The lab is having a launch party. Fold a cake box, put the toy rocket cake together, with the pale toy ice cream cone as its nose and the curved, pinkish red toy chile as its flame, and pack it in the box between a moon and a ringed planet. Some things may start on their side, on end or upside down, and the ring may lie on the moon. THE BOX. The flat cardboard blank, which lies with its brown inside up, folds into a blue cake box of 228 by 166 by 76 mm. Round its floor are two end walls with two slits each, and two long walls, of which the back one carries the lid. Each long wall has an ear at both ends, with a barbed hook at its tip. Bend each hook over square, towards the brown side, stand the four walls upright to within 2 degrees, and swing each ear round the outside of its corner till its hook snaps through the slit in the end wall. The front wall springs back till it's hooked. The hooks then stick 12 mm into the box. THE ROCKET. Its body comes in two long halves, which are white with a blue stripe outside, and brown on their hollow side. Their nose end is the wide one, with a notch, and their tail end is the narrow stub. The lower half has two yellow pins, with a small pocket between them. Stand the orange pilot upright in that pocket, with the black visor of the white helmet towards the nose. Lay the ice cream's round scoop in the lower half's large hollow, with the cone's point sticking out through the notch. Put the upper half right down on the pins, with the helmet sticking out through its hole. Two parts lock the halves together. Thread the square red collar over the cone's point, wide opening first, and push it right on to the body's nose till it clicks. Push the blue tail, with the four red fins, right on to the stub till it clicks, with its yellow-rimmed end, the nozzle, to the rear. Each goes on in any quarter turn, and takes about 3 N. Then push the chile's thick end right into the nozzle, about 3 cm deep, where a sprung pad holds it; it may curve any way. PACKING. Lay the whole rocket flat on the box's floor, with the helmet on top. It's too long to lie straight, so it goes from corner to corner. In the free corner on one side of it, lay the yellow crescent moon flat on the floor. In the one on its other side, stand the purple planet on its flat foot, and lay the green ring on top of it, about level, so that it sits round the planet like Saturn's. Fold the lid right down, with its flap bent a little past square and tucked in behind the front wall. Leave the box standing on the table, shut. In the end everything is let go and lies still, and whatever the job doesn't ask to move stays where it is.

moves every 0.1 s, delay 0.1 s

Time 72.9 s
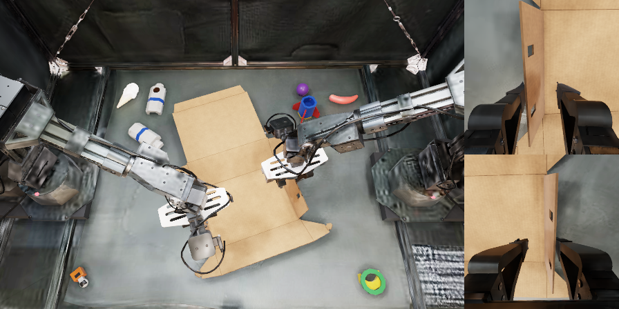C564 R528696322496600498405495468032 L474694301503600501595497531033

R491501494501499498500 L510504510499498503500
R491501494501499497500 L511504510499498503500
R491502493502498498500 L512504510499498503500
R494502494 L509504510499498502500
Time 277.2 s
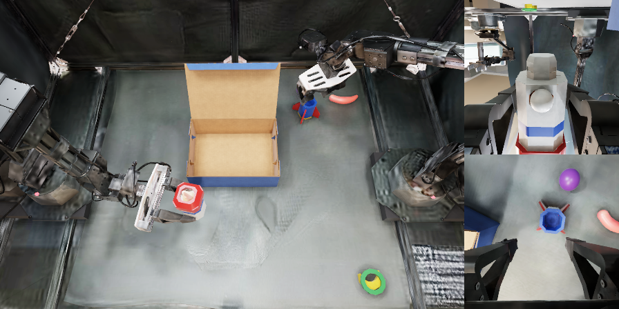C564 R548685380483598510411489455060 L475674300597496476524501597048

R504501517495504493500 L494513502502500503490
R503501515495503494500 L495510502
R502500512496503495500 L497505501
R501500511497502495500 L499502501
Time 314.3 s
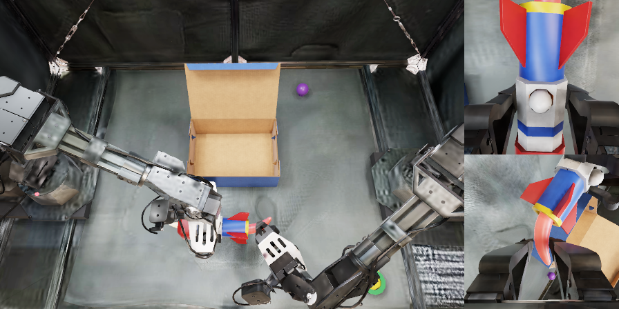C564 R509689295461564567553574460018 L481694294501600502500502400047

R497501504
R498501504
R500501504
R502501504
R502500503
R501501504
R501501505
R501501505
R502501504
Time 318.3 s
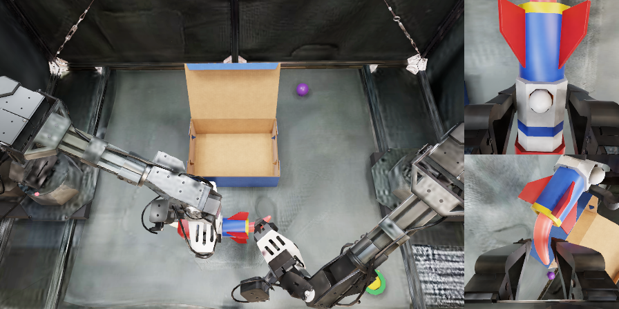C564 R509689296462564567553574460024 L481694294501600502500502400047

hold
hold
hold
hold
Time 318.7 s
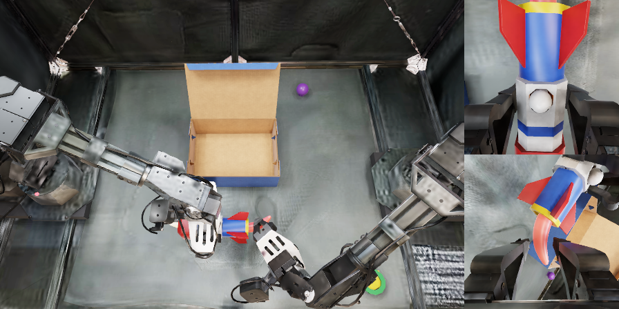C564 R509688296462564567553574459029 L481694294501600502500502400047

R501500498
R502499497
R505493492
R508489486
R512483479 L501491506499498499490
R514478475 L502483512499496497490
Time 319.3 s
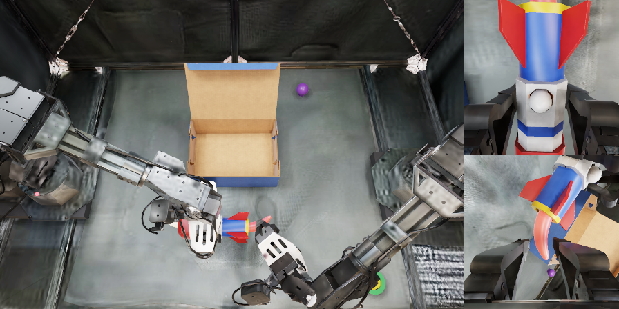C564 R511687294463563568554574460029 L481694294501600502500502400047

R515477486499498498500 L504472520498494495490
R516480499500497494500 L505465527498492493490
R516484509500497493500 L504465530498491494490
R512490509500498495500 L502476520499493496490
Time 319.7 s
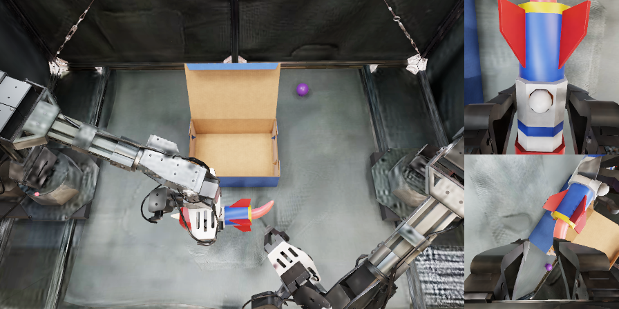C564 R516681290465565567558572462029 L483686300507600500506500400047

R514492516500497493500 L501479522499492496490
R518494524501496490500 L503476526499491496490
R522493529501496488500 L504472533499489495490
R515496521501498492500 L503480526499492496490
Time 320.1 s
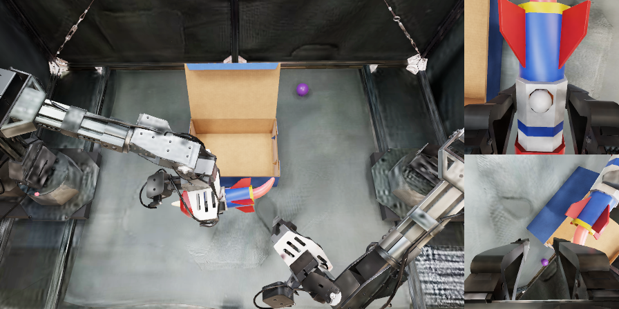C564 R521678295469568566567565465029 L484678308511599500515498401047

R516497522500498492500 L506483527499491496490
R519497526500496489500 L507486531500490497490
R522496531499496488500 L509483538500488497490
R522497533498497487500 L509490543500486499490
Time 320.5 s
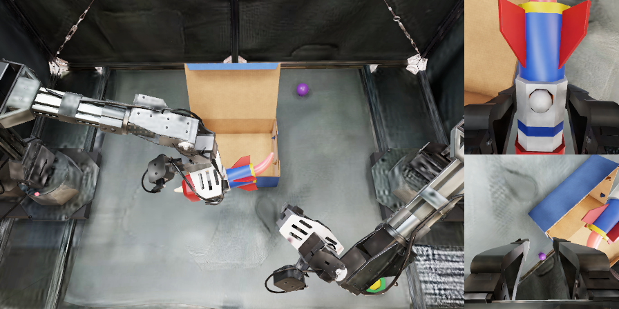C564 R526677303475571566576556468029 L486675318513599501526497403047

R522497534497496487500 L509497543500486500490
R522498533497496487500 L509505541500487502490
R524500532496496487500 L508516539499488505490
R526501532496496487500 L507522537499489506490
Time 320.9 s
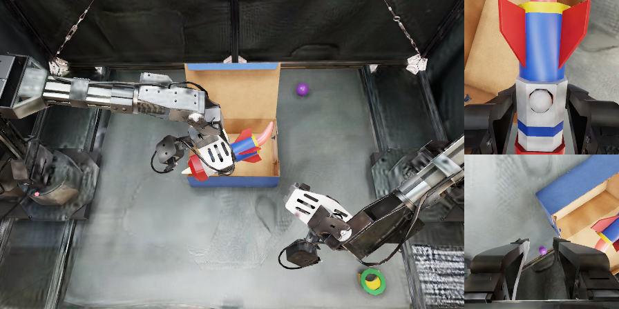C564 R533675314483577562586542471029 L489674332512599503541498409047

R526502530496496487500 L506524533499490506490
R524503532494497487500 L505519524500492504490
R523505536492497487500 L503514516500494503490
R520505533493499489500 L503509510500496502490
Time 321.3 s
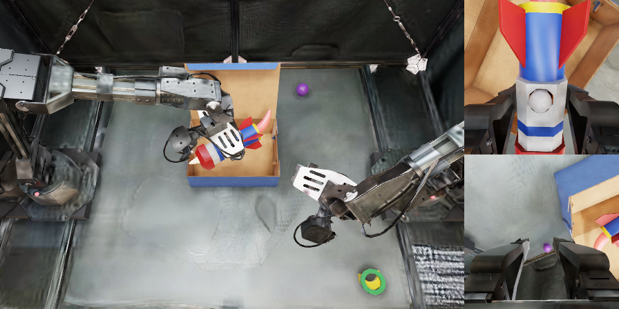C564 R541675325492583556593526474029 L490682342505600503550500414047

R520505533492499489500 L502505505
R521506534490498488500 L501501504
R520506533490499490500 L500500503
R517508534489501491500 L500500503
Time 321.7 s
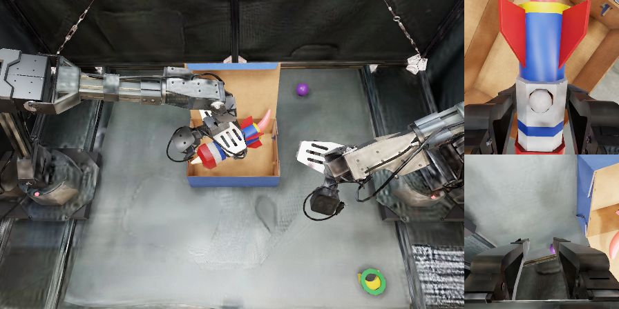C564 R547675337502589546596511474029 L490683343503600503552501414047

R515511535488500491500 L500500503
R512511534489501492500 L500500503
R509511534489502493500 L501500502
R507511535488501494500
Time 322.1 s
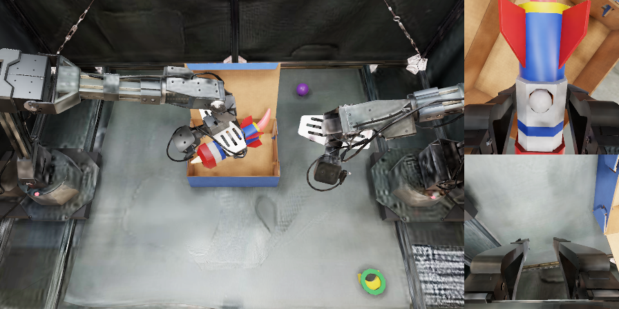C564 R551677349511593534597498474029 L490683344503600503552501415047

R504511538488502496500
R501509525492502498500
R499509525492501499509
R495510528491498499509
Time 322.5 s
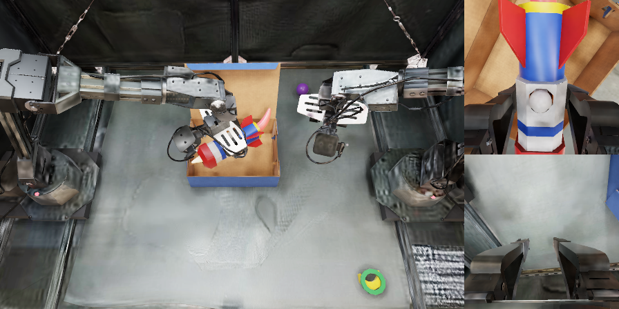C564 R553679360515596523596491474031 L491683344503600503553501415047

R496511538490499500505
R498509526493500500500
R497510526493500501512
R496511529493498501511
